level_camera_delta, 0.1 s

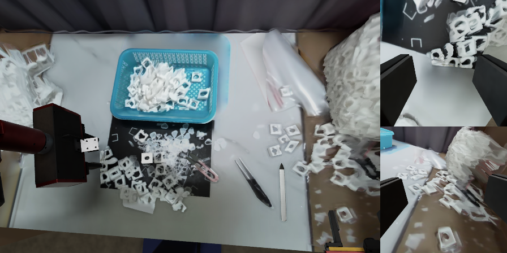R 300 527 -65, 4 35 94, 96 -28 6, 78. L -274 541 74, 13 99 1, 22 -2 -98, 54. Camera 647, -7 97 24, 100 7 0

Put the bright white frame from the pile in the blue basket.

R500500500500500500499 L551518500501519499499
